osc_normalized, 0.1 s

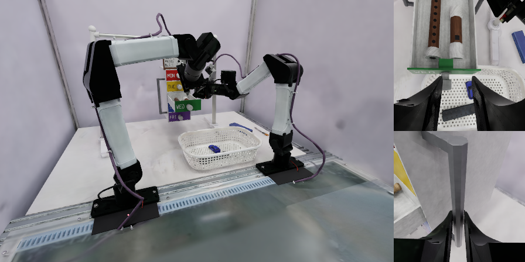R 447 -81 237, 71 70 0, 70 -71 0, 12. L 224 14 306, 89 -12 -45, -2 -98 21, 36. Camera -499 243 456, 86 -30 -40, -33 -94 0

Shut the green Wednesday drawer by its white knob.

[0.000, 0.000, 0.000, 0.000, 0.000, 0.000, 1.00, -0.038, 0.000, -0.042, -0.073, -0.053, 0.008, 0.18]
